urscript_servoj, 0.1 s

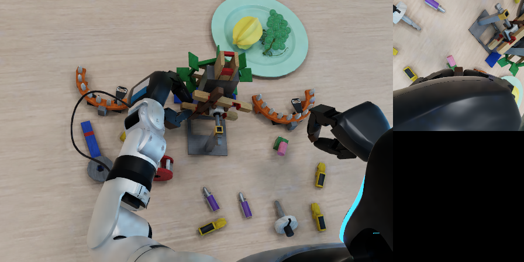R joints -30 -82 47 -32 -20 24 -28, 269 -139 144, 19 37 -91, 70 60 39, 13, tips -32 76 131, -33 95 124, -59 42 53. L joints -44 27 -20 21 7 22 -3, 351 85 79, -3 -86 -51, 100 -1 -3, 13, tips 23 74 117, 24 95 119, 54 44 49. Camera 6 210 728, 41 -20 -89, -6 -98 19
servoj([-0.5272, -1.4228, 0.8255, -0.5618, -0.3569, 0.4134, -0.4898]) # right
rq_move(221) # right
set_thumb([-0.032, 0.076, 0.131]) # right
set_index([-0.033, 0.095, 0.124]) # right
set_middle([-0.059, 0.042, 0.053]) # right
servoj([-0.7734, 0.4643, -0.3493, 0.3617, 0.1156, 0.3797, -0.0605]) # left
rq_move(221) # left
set_thumb([0.023, 0.074, 0.117]) # left
set_index([0.024, 0.095, 0.119]) # left
set_middle([0.054, 0.044, 0.049]) # left

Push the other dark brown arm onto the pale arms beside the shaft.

servoj([-0.5542, -1.3171, 0.7811, -0.6208, -0.2132, 0.5165, -0.4339]) # right
rq_move(255) # right
rq_move(255) # left
